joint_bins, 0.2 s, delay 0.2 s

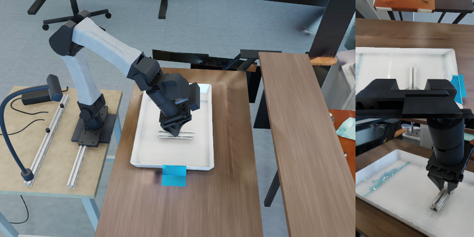R joints -21 85 62 -38 -10 -18, 311 -100 40, 51 0 -86, 0 -100 0, 17. Camera 354 -769 814, -3 68 -73, 100 6 1

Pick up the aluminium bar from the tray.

128 128 129 127 128 128 0
